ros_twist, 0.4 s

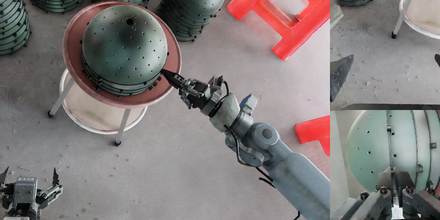R 481 -100 388, 67 74 -8, -6 -6 -100, 6. L 303 216 215, 80 -11 -59, -12 -99 2, 101. Camera 163 179 1028, 30 -36 -88, -15 -93 33

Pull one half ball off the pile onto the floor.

right_twist: {linear: {x: -0.002, y: 0.001, z: 0.039}, angular: {x: 0.00, y: 0.00, z: 0.00}}
right_gripper: {position: 0.000}
left_twist: {linear: {x: 0.000, y: 0.000, z: 0.000}, angular: {x: 0.00, y: 0.00, z: 0.00}}
left_gripper: {position: 0.101}
